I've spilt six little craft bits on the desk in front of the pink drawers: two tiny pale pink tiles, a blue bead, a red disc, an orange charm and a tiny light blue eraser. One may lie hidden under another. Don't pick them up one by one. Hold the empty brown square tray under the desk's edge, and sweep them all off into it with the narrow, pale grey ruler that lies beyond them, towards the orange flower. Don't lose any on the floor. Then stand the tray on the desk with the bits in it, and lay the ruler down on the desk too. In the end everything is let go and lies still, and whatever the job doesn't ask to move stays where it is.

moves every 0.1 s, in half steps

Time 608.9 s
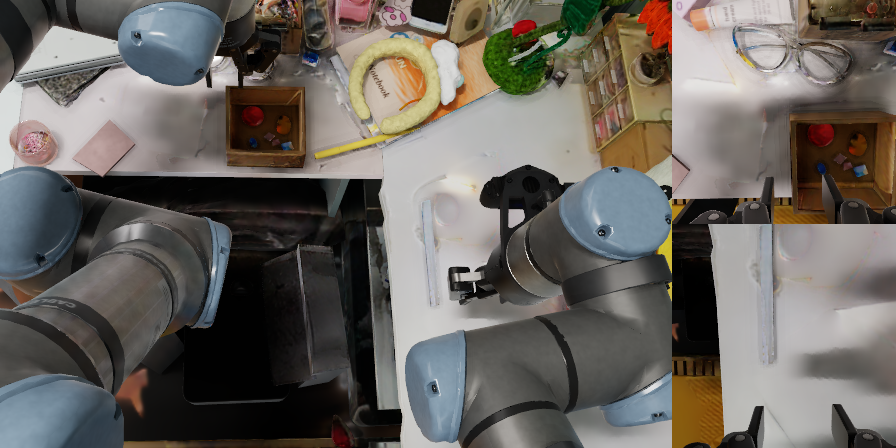C570 R572688290500600500600500504049 L490685358500600500600500504036

done
